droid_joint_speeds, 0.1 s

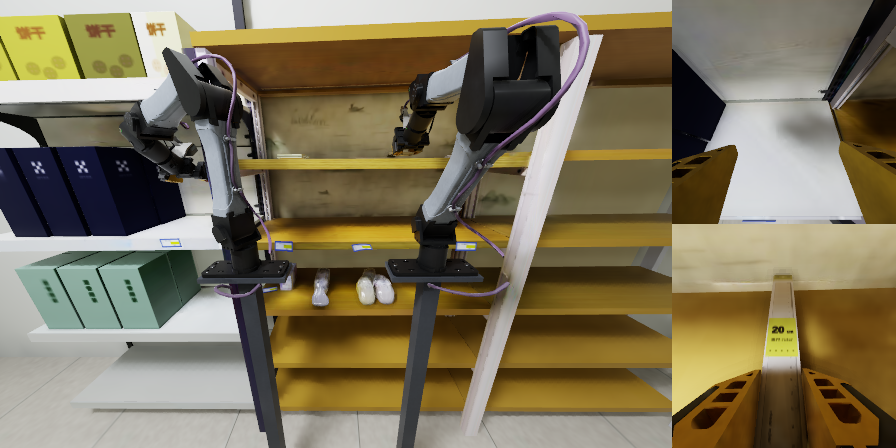R joints -1 54 60 -38 -1 0, 307 -233 287, 85 0 -52, 0 -100 -1, 34. L joints 64 90 73 -40 48 48, 272 510 209, 83 0 -56, 1 -100 1, 93. Camera -445 -4 264, 95 2 -31, 1 -100 -2

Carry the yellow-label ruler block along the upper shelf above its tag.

[0.00, -0.01, -0.02, 0.02, 0.00, 0.00, 1.00, 0.00, 0.00, 0.00, 0.00, 0.00, 0.00, 0.00]
